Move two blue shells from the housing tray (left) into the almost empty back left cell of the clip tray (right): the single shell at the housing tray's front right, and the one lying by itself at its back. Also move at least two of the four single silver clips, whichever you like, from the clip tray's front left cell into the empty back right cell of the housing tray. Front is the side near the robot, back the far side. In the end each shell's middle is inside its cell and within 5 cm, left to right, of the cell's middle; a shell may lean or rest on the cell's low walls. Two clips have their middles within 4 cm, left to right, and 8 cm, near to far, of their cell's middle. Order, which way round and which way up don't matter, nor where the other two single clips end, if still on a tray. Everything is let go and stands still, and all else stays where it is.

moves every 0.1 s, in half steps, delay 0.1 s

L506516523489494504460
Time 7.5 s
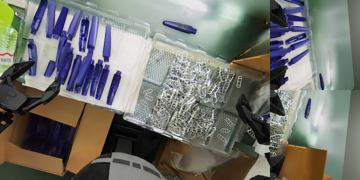C594 R604622244502558581600498499092e559613134 L435622263542558569586500448093e406587139

L513534549477488508460
L520508547489496506463
L527504550489496504479e481568631
L525530550477490506493e461550669
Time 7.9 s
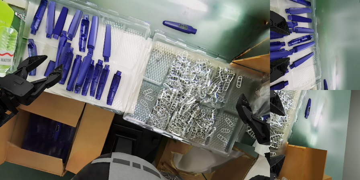C594 R604622244502558581600498499092e559613134 L437630269534571561590495456052e400597158

L518514556487494506500
L519526549479490510500e450494643
L529536552473488511500e437468649
L530536543473488509500e435452629
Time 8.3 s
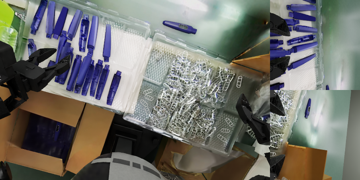C594 R604622244502558581600498499092e559613134 L442633278529577557592495461051e393599183

L533548539466486512500e435434637
L540556533464486514500e458436641
L532544519473494511500
L541536515477494508500
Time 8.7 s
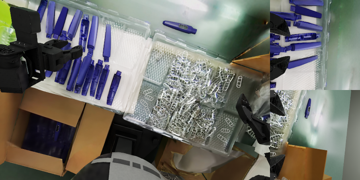C594 R604622244502558581600498499092e559613134 L450641284519589541595493471051e386591207

L551538522475488508500
L546530516479494508500e524482581
L547530516479494508500e534484577
L546536520475490510500
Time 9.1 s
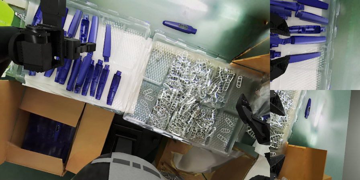C594 R604622244502558581600498499092e559613134 L458647288511596527598495479051e392590222

L545532514479492506500
L543530515483492505500
L537530514483490507500e544488553
L538530510483492505500e538478552
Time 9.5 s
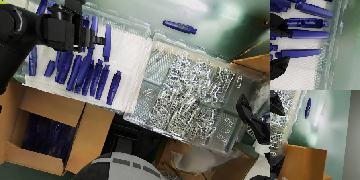C594 R604622244502558581600498499092e559613134 L467654291506599513599496487051e403590233

L521524513487494506500
L516522507489496504500
L511520502492496501500
L504518501494498501500e504478522
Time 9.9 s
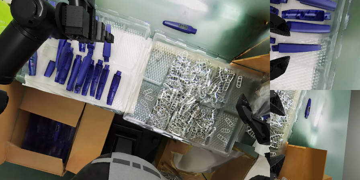C594 R604622244502558581600498499092e559613134 L470659292502600505600498490051e408588240

L504516501494498503500e498470525
L495512505497498505500
L500512502
L502510500496498501500
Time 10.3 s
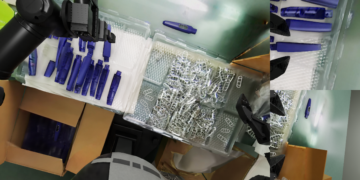C594 R604622244502558581600498499092e559613134 L471662292501600502600499492051e409584243

L504510499e503478520
L502510502496500503500e500472522
L492504503
hold
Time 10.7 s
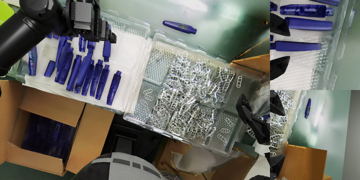C594 R604622244502558581600498499092e559613134 L471663292500600500600500492051e410582245

hold
hold
L501514496
L503526491
L502532486
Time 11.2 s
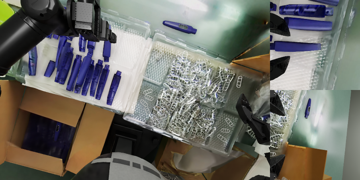C594 R604622244502558581600498499092e559613134 L472665292500600500600500492051e410582246

L502526487
L501516492e495488505
L501512496e495484509
L496510501
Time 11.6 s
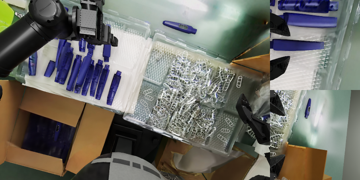C594 R604622244502558581600498499092e559613134 L472669290500600500600500493051e410582246

L498512500
L498512500
L500512498
L502512498
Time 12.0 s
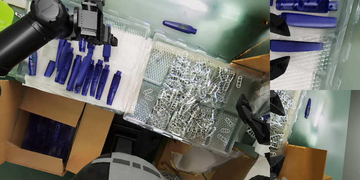C594 R604622244502558581600498499092e559613134 L472671291500600500600500493051e410581246

L499512496e499492506
L500508498e497490505
L496502501
hold
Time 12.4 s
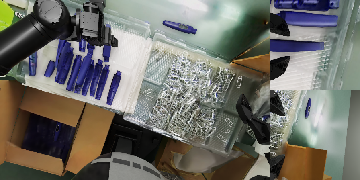C594 R604622244502558581600498499092e559613134 L472673290500600500600500492051e411581247

hold
L500500500500498500466
L500500500500498500466
L500500498500500500474
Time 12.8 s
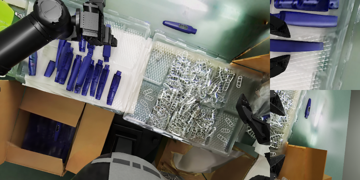C594 R604622244502558581600498499092e559613134 L472672291500600500600500493032e411581247

L500500498500500500486
L500500498500500500486
L500500500500500500486
hold
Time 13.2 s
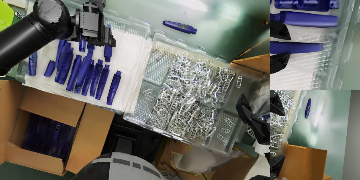C594 R604622244502558581600498499092e559613134 L472672290500600500600500493032e410580247

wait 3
L500476500
L502452500
L533438494502506498490
L564438485502512498490
L581462478502514498490
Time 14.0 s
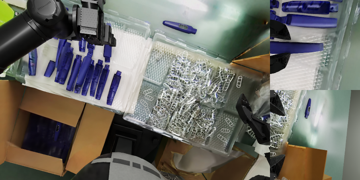C594 R604622244502558581600498499092e559613134 L477662288500600499599500490032e411579248

L579486478502512498490e541492523
L569498476500510500490e541488523
L567496478500512502490
L571498475500512500490
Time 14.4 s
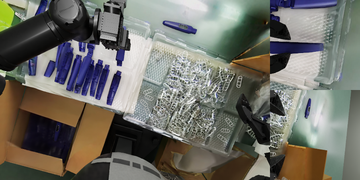C594 R604622244502558581600498499092e559613134 L492660284500600500598500482032e419578252

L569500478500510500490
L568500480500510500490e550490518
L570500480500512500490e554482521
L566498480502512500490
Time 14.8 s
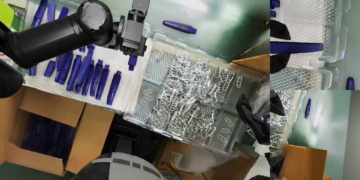C594 R604622244502558581600498499092e559613134 L506661279500600499597499475032e430579254

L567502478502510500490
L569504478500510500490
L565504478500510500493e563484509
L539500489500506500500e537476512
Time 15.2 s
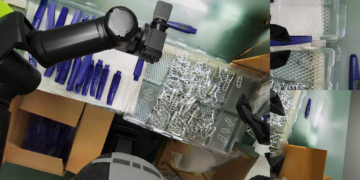C594 R604622244502558581600498499092e559613134 L520661274501600499595498468018e440578256

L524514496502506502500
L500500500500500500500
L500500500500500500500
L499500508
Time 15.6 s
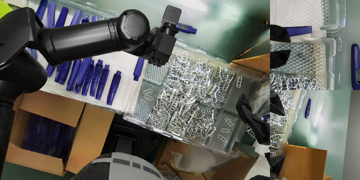C594 R604622244502558581600498499092e559613134 L522662273501600499594499467017e445576257

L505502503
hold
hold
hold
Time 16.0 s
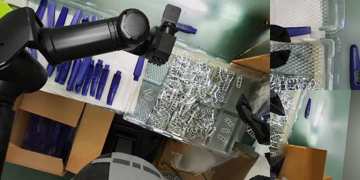C594 R604622244502558581600498499092e559613134 L522662274501600500594499467017e444576257

hold
L480500491500496500534
L464500482500494500533
L460502479500494500525
L475500484500496500510e470486505
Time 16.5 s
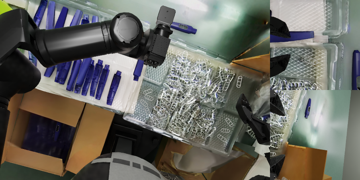C594 R604622244502558581600498499092e559613134 L517662272501600500595499470047e439576257

L481498487e479478510
L481498493500498502500
L480500491
L484500491
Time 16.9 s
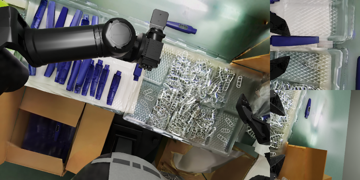C594 R604622244502558581600498499092e559613134 L513662270501600500596500472050e434574258

L486502490500498500500
L488502492e489480508
L488502492e492474510
L487498496500498502500
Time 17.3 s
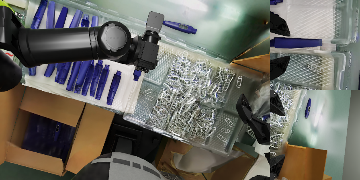C594 R604622244502558581600498499092e559613134 L511662268501600500596499473050e432572258

L489500494
L493500495
L495500497
hold
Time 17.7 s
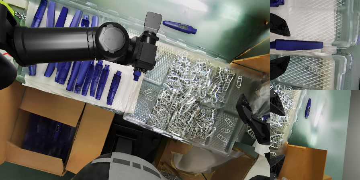C594 R604622244502558581600498499092e559613134 L510662268500600500597500474050e431571258

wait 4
L498512498
L498522498
L496524499
L498520498
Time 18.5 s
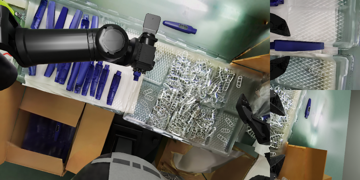C594 R604622244502558581600498499092e559613134 L509665267500600500597500474050e431572258

L500512500
L500510500e505490505
L502510502e505488505
L499510506
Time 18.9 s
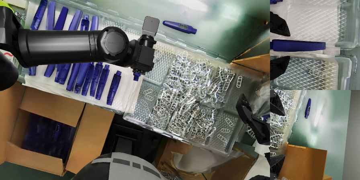C594 R604622244502558581600498499092e559613134 L509667267500600499597500474050e431572258

L501510504
L501510504
L502508502
L502504502
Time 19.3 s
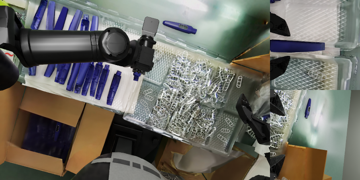C594 R604622244502558581600498499092e559613134 L509669267500600500597500474050e432572258

hold
hold
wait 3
L500500500500498500466
L500500500500498500466
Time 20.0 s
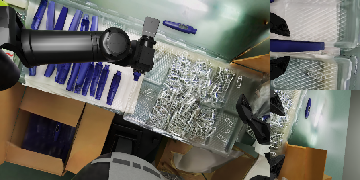C594 R604622244502558581600498499092e559613134 L509669267500600500597500474043e432572258

L500500500500500500474
L500498500500500500485
L500498500500500500485
L500498500500500500485
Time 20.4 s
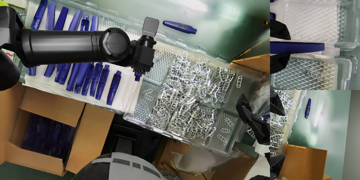C594 R604622244502558581600498499092e559613134 L509669267500600500597500474032e433571258

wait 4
L504474501
L509450503
L539456513502506498490
L562474518502512498490
L568484516502512500490
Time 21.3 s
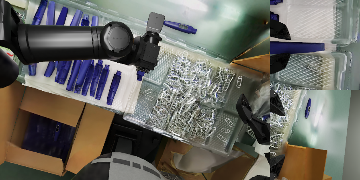C594 R604622244502558581600498499092e559613134 L515662269500600500595500470032e437569259

L554506517502510500490
L539524513500508500490
L526530510500506502490
L521528506500506500490
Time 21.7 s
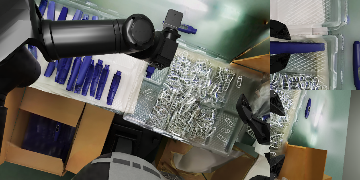C594 R604622244502558581600498499092e559613134 L525664271501600500594500465032e448569259

L515522503
L504520501
L500520498
L498520498
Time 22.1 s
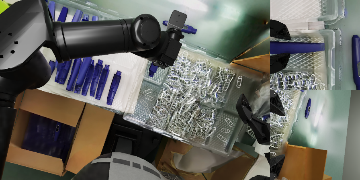C594 R604622244502558581600498499092e559613134 L527668272501600500593499463032e452570258

L498516498
L500514498
L500516498
L498516498
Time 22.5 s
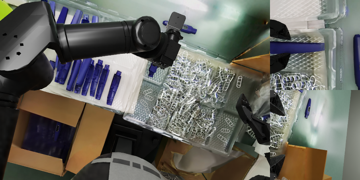C594 R604622244502558581600498499092e559613134 L527670272501600500593499463032e453571258

L498512498
L498508498
L500506498
L498504498
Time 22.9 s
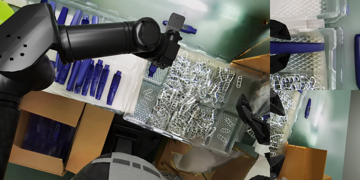C594 R604622244502558581600498499092e559613134 L527671272501600500593499463032e453572258

L498504498
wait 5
L500500500500500500514
L500498500500500500508
L499474496500502500506
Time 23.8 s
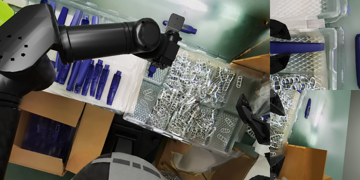C594 R604622244502558581600498499092e559613134 L527671272501600500593499463039e453571258

L499450494
L503450485500516500500
L504464475502534500500
L500478465502540500500
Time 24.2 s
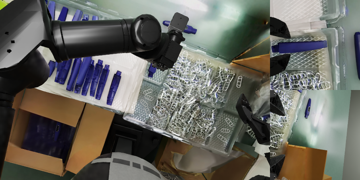C594 R604622244502558581600498499092e559613134 L526664268500600500588500452039e451569259

L499486462500540498500
L499492462500540500500e508502499
L499494462500540500500e510506496
L502496455498540498500
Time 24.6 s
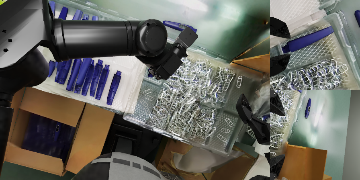C594 R604622244502558581600498499092e559613134 L525662261500600500570500428039e453567260

L503496457500540500500
L501496459502540500500
L501496459500540500500
L497496460500540500500
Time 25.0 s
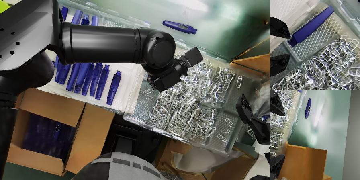C594 R604622244502558581600498499092e559613134 L524662252500600500547500411039e456567259

L499496460500540500500e513508494
L499496458500540500500e513512492
L504496455498540498500
L504496455498540498500
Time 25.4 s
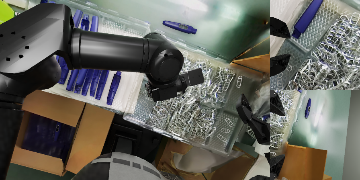C594 R604622244502558581600498499092e559613134 L523662245499600500519500402039e459568258

L503496457500540498500
L502498455500540498500
L502498455500540498500
L503496469498524498500e517476503
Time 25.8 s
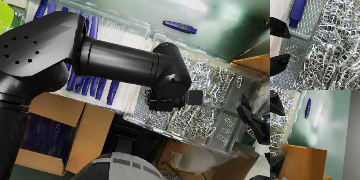C594 R604622244502558581600498499092e559613134 L523662237500600501490500400039e462567257

L503498473498520500500e517468505
L498500488504524501500
L498500476502524500500
L499498482500516498500
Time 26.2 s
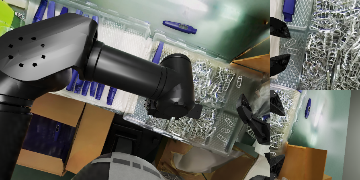C594 R604622244502558581600498499092e559613134 L523663233500600500476500403039e466564257

L499502484498512500500e511476504
L502504487500512500500e515470503
L500506498504514499500
L497506492500512500500
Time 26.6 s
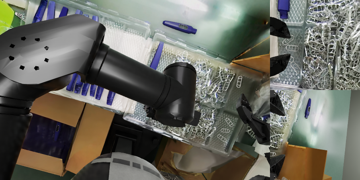C594 R604622244502558581600498499092e559613134 L523664230500600500468500405039e467562257

L498506490500510500500
L500506490500510500500e510486500
L500504490500508500500e510482500
hold
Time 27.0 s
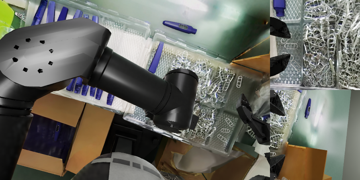C594 R604622244502558581600498499092e559613134 L523665229500600500462499408039e468561257

hold
hold
hold
L500512500500500500487
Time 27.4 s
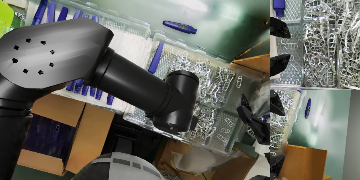C594 R604622244502558581600498499092e559613134 L523665229500600500461500408039e469561257

L498524500500500500487
L495528497498500500490
L495524497
L496514499
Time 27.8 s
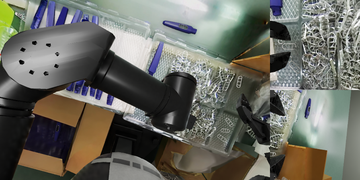C594 R604622244502558581600498499092e559613134 L523669229500600500461500408027e469562256

L496512501
L498512500
L498514500
L500512500
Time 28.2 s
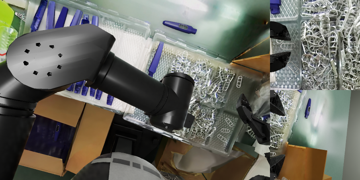C594 R604622244502558581600498499092e559613134 L522671229500600500461500408027e469563256

L500512500
L498512498
L498508498
L500504498
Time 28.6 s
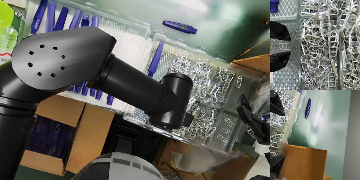C594 R604622244502558581600498499092e559613134 L522673229500600500461500408027e469564256

hold
hold
hold
L500502500500498500480
L500502500500498500480
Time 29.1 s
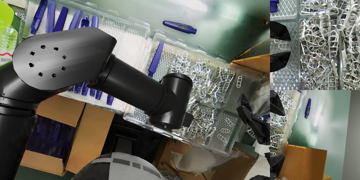C594 R604622244502558581600498499092e559613134 L522673229500600500461500408022e469564256

L498502498500500500485
L498502498500500500493
L498502498500500500493
L498502498500500500493
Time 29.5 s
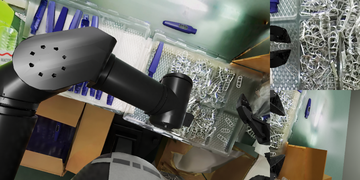C594 R604622244502558581600498499092e559613134 L523673229500600500461500408015e469564256

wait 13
L496478499
L496454501
L494440536500488500490
L486442568502474498490
L478464585504470497490
